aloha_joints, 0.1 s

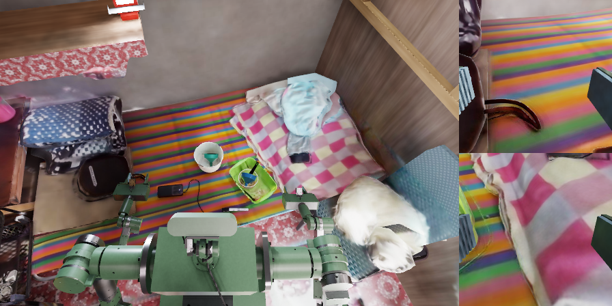R joints 80 -75 -78 -125 20 65 -1, 405 -406 127, 79 0 -61, 0 -100 1, 86. L joints -64 -89 102 -129 20 35 -16, 472 397 128, 93 -1 -36, -1 -100 0, 86. Camera -117 -45 1359, 51 -2 -86, 0 -100 2
[-1.121, -1.547, 1.777, -2.247, 0.344, 0.617, -0.285, 1.00, 1.395, -1.302, -1.353, -2.184, 0.344, 1.126, -0.017, 1.00]

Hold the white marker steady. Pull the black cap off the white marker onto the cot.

[-1.115, -1.520, 1.803, -2.260, 0.329, 0.628, -0.275, 0.53, 1.409, -1.293, -1.367, -2.196, 0.350, 1.166, -0.035, 0.54]
